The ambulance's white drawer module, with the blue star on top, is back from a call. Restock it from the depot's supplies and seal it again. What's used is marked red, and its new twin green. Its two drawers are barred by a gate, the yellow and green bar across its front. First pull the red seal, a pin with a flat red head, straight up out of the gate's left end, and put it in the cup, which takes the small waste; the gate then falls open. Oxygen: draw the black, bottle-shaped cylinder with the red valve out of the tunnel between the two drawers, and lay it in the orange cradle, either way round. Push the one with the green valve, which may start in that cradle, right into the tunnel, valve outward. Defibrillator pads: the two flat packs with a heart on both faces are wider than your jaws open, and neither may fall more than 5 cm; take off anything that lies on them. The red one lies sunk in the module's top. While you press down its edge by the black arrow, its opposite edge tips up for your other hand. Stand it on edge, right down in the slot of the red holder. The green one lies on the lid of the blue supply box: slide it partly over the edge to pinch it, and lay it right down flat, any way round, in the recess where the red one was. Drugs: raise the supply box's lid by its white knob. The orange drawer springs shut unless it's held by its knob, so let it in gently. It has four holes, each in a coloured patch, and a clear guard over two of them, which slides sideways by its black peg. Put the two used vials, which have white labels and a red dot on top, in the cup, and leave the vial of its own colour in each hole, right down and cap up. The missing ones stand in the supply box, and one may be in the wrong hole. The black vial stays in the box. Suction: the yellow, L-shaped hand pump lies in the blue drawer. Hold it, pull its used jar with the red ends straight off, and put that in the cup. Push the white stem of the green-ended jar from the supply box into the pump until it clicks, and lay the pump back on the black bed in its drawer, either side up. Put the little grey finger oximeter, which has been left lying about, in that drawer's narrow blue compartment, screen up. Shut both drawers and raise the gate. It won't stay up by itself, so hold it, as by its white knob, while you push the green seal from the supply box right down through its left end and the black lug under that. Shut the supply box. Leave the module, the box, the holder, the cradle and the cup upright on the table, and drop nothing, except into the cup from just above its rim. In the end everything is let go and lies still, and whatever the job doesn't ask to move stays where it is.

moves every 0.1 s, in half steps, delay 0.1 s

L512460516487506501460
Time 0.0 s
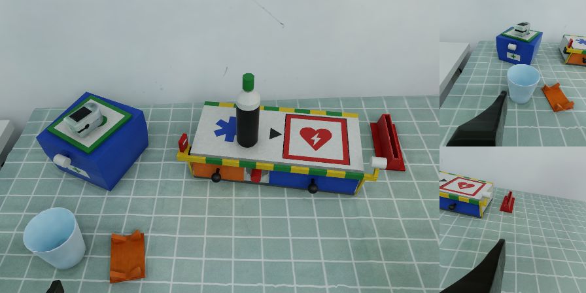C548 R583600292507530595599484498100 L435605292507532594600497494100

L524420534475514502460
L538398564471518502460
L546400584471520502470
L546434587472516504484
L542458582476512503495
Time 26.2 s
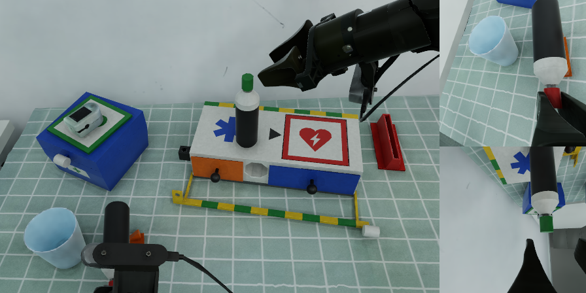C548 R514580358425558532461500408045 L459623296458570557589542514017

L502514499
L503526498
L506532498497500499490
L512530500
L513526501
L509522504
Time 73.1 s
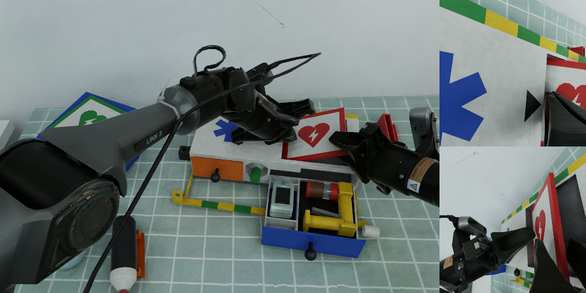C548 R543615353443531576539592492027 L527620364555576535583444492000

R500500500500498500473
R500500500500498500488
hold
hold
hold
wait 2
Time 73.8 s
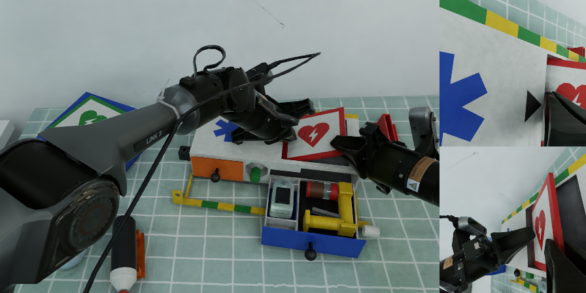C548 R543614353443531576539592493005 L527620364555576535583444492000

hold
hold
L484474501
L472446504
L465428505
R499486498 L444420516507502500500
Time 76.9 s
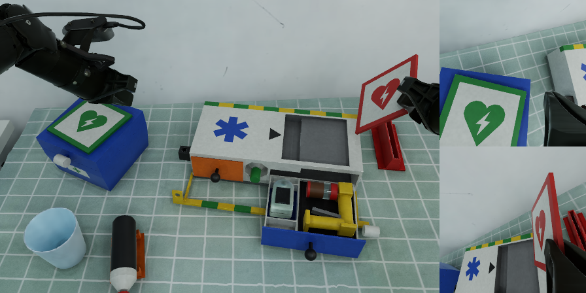C548 R567593356482548586582556486005 L455602371538582543590478462000

R539486532502512470496 L425496538515512512500
R530490521501510478496 L442492532513508509500
R526494519497508481496 L442492527513508509500
R524498520493508478496 L435494529514508510500
R527500523491508475496 L422498530516510514500
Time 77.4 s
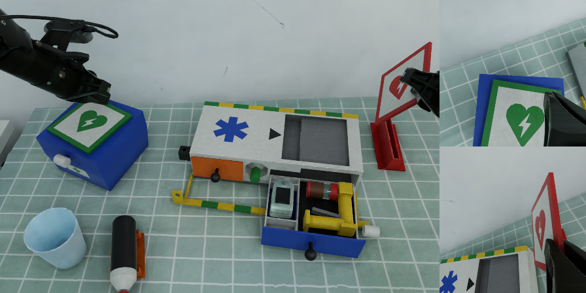C548 R573593361494550586589542482005 L444605375536583543588485455000

R520498516493506481496 L441494526514508510500
R515502509489502483496 L438494522514508510500
R510506508488500484496 L434496523514510510500
R507506507485498484496 L427496523514510510500
R505506504487498487496 L436494519513506509500
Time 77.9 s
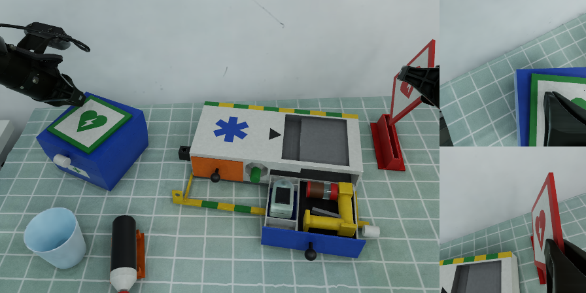C548 R576594364504557582594526478005 L430609379533583545585495448000

R503508505483496485496 L464486514510504505500
R503512505478494481496 L486480511508502502500
R497518502472490478496 L496478509507500500500
R489522498468488480496 L496478509509500499500
R487522494475488487496 L496478509509498499500
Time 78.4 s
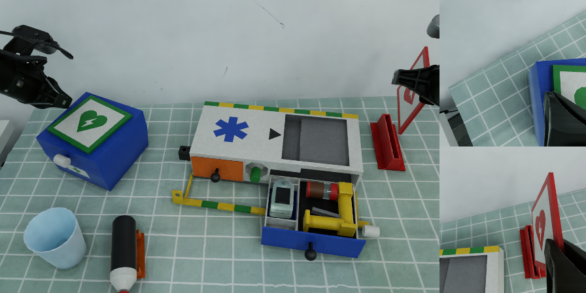C548 R577598365510569571598508479005 L424610380532583545584498445000

R487520494484490494496 L496478509507498500500
R491516496491494496496 L495482508507498500500
R490512499493496497496 L495482508507498500500
R490510499494496499496 L496486505
R490510499494496499496 L496488505
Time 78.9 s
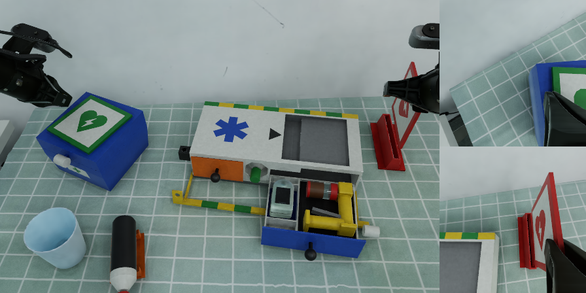C548 R576603364510575565599502483005 L424609381532583546584498446000

R492508498494496499496 L497490502
R493502500 L500496500
R493498500
R493494500
R493494500
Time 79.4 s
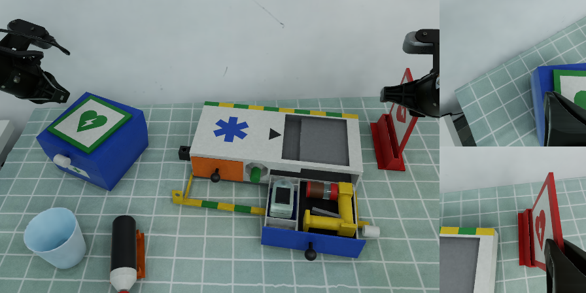C548 R576605364510577563599500485005 L424607381531582548584500446000

R493494500
R496492500
R496494500
R497494499
R497496499
hold
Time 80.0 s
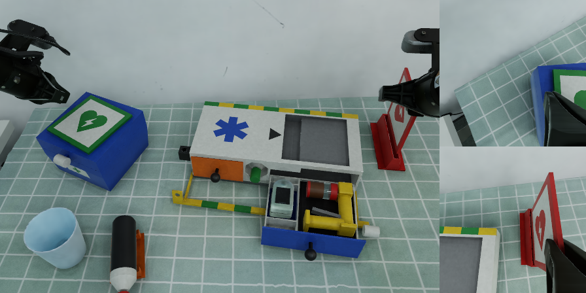C548 R575605364509577563599501485005 L424608381531582548584499446000

R500496500
R500496500
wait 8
R503508501
R503512501
R504516502
R504522502
R503528501
R502532499
R503530498
R503524498
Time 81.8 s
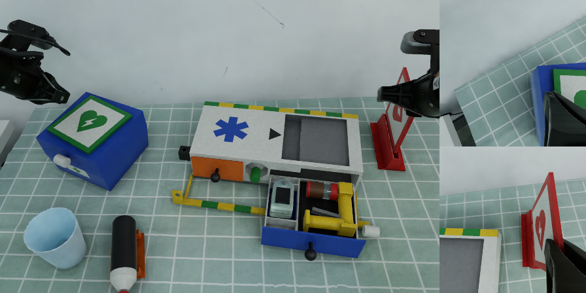C548 R575606365508576564599501485005 L424608381531582548584499446000

R503520498
R503520498
R503520498
R503520498
R503516498
R502510499
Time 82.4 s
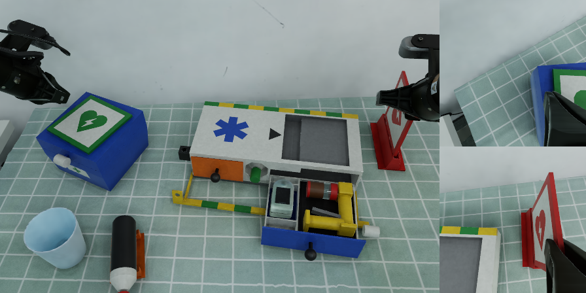C548 R575607364508577564599501486005 L424608381531582548584499446000

R502506499
R502506499
R502504499
R502504499
hold
hold
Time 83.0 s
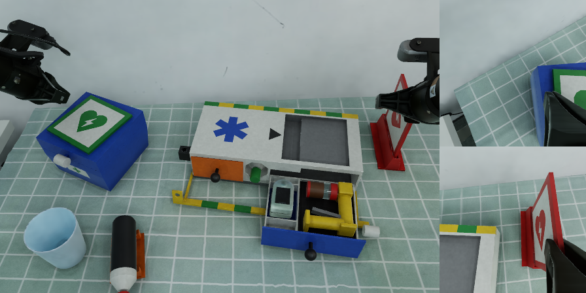C548 R575609364509577563599500486005 L424608381531582548584499446000

R500496500
R500494500
R501494502
R501496502
R500496500
R501504502
R501512502
R501516502
R500516500
R500518500
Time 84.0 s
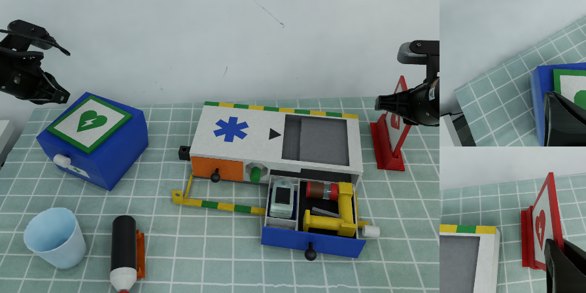C548 R575610364508577563599501486005 L424608381531582548584499446000

R500520500
R503522501
R502522499
R500516500
R500510500
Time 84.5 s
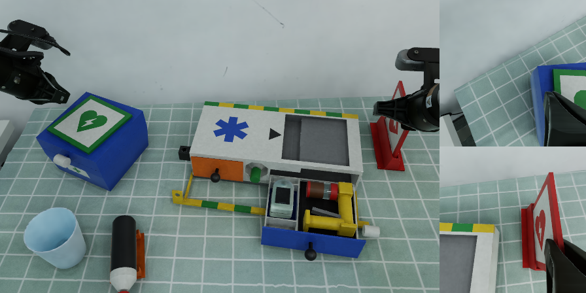C548 R575613364508577563599501485005 L424608381531582548584499446000

R500506500
R500506500
R500506500
R500506500
hold
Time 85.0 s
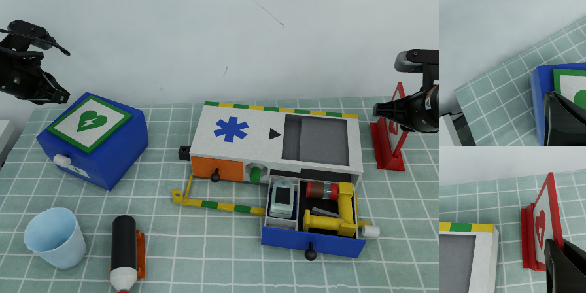C548 R575613364509577563599501486005 L424608381531582548584499446000

hold
hold
hold
R500500500501500502514
R500500500501500502514
R500500500500500500510
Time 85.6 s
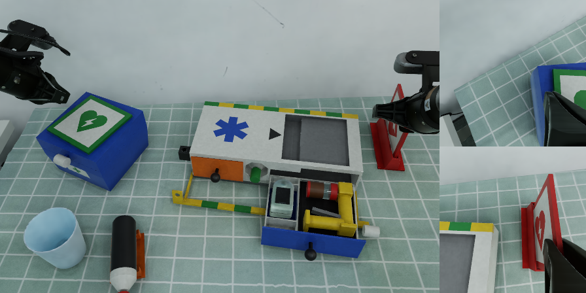C548 R575614365508577564599501486012 L424608381531582548584499446000

hold
hold
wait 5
R498482482 L500506500
R498468471 L500510500
R495460465 L500512500
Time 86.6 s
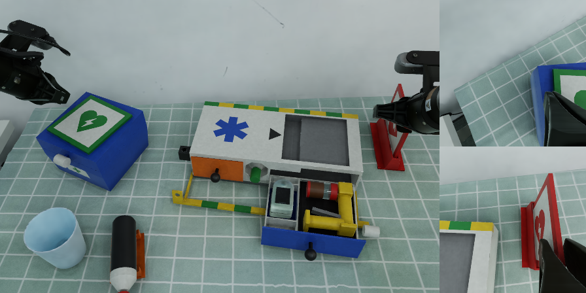C548 R576612363509577563599500485017 L424608381531582548584499446000

R491460468 L501512502
R490468473 L499512503
R488476477 L498510501
R488480481 L500512500
R489486486 L500512500
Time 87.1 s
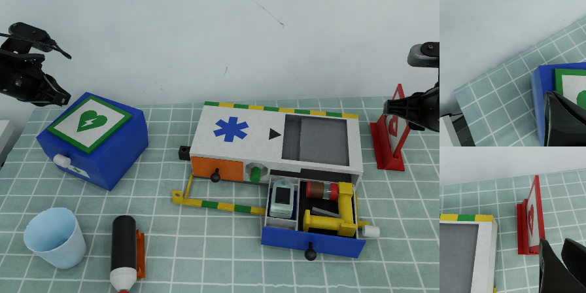C548 R576606358510577563599501484017 L424609381531581549584500446000

R490490492 L500516500
R490494495 L500522500
R491496496 L500526500
R491496496 L501526502
R492496498 L501522502
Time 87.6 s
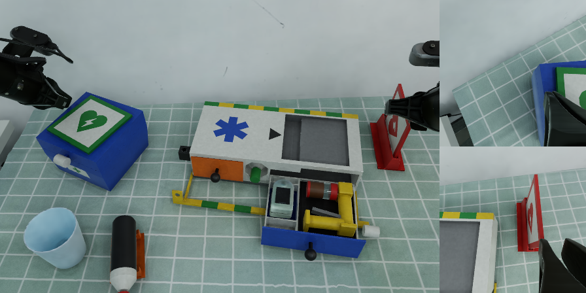C548 R575605357510577563599500485017 L424611381531581549584500446000

R493496500 L500520500
R496498500 L500518500
R497498499 L500518500
L500516500
L500516500
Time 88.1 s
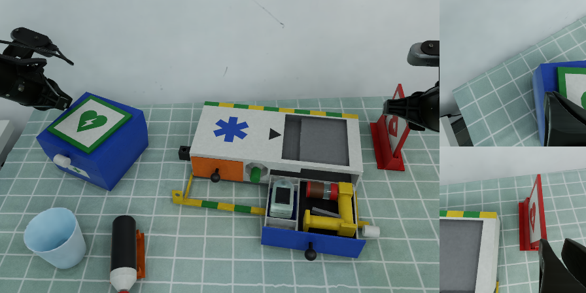C548 R574605357509577564599501485017 L424611381531581550584501446000

L500514500
L500508500
hold
hold
L508500495
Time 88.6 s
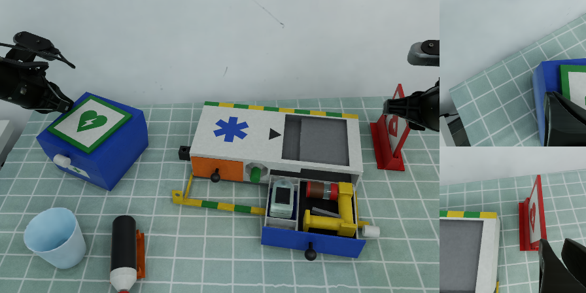C548 R574604357509577564599501485017 L424613381531582549584500446000

L517500489
L527500483
L537502477
L541502474
L536502475
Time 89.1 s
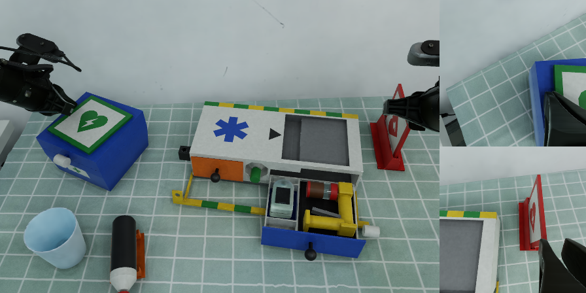C548 R574604357509577564599501485017 L427613379530581550585501447000

L531502478
L523502483
L521500484
L523502483
L526502481
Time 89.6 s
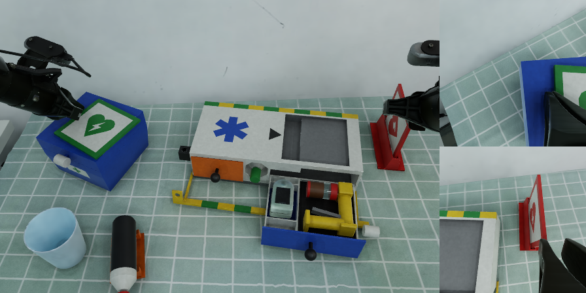C548 R574604357509577564599501485017 L430613377530581550585502447000

L526502481
L523502483
L518500487
L514502489
L512502490
